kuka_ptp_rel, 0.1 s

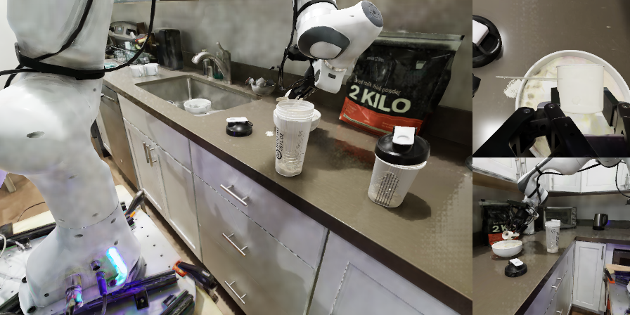R joints -25 23 18 -105 43 124 56, 667 32 120, 18 64 -75, 98 -7 18, 45. Camera -22 -468 387, 56 66 -51, 76 -65 -1

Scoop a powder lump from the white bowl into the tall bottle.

PTP_REL {A1 0.07, A2 0.10, A3 -0.04, A4 0.20, A5 -0.35, A6 -0.19, A7 0.22}
GRIP(4.1)
